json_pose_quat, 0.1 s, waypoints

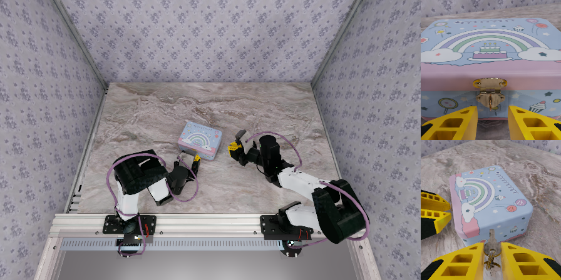R 280 -95 126, 55 75 -36, 79 -61 -7, 13. L 278 66 46, 90 -34 -26, -36 -93 0, 25. Camera -164 -8 945, 50 0 -86, 0 -100 0
{"right": {"position": [0.280, -0.095, 0.126], "rotation": [0.276, -0.750, -0.345, -0.492], "gripper": 0.013}, "left": {"position": [0.278, 0.066, 0.046], "rotation": [0.110, 0.780, -0.144, 0.599], "gripper": 0.025}}

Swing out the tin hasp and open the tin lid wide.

{"right": {"position": [0.280, -0.095, 0.127], "rotation": [0.278, -0.751, -0.344, -0.490], "gripper": 0.000}, "left": {"position": [0.287, 0.063, 0.042], "rotation": [0.107, 0.789, -0.151, 0.586], "gripper": 0.026}}
